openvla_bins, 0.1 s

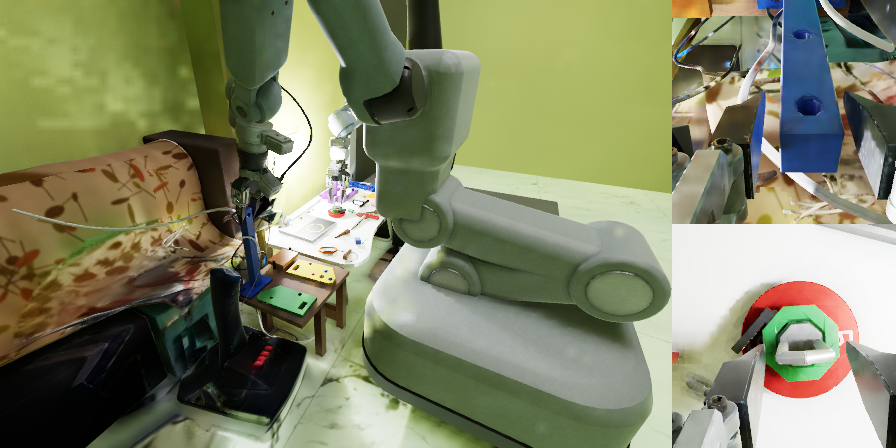R 2 -92 1271, -7 97 22, -97 -12 22, 41. L -222 -16 799, -22 80 56, -47 41 -78, 38. Camera 567, -1 -89 -46

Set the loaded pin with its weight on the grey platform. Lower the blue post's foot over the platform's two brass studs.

128 127 128 128 128 128 0 127 129 129 128 128 128 85
